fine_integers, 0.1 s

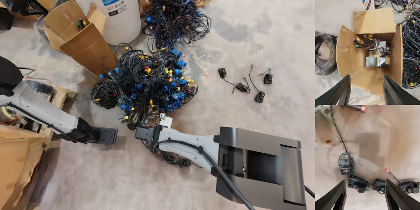R 28 -6 119, -1 -3 -100, -11 -99 3, 57. L 435 472 465, 52 -10 -85, -61 -74 -29, 50. Camera 49 -2 738, 23 7 -97, 10 -99 -4
2827,-599,11933,31054,-1682,-61,5731,43506,47246,46547,-27097,10915,-8258,4960

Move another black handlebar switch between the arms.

5832,-4236,12978,31252,-177,-45,5760,43507,47244,46544,-27104,10914,-8255,4992
